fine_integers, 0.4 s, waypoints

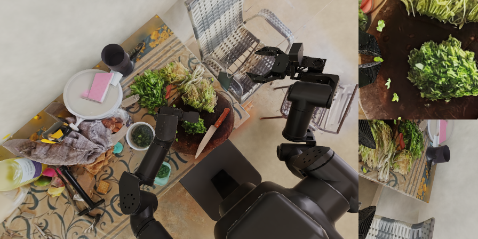R 380 -429 276, 75 34 -56, 40 -92 -2, 95. L 431 -28 63, 0 0 -100, -66 75 0, 10. Camera 351 -11 1027, 5 -4 -100, -66 -75 0
38009,-42870,27615,-25589,-5129,-13440,9460,43069,-2761,6254,11161,-29352,19,1011

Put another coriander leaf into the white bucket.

38009,-42870,27615,-25589,-5129,-13440,9460,43481,-1286,11004,11208,-29371,69,812
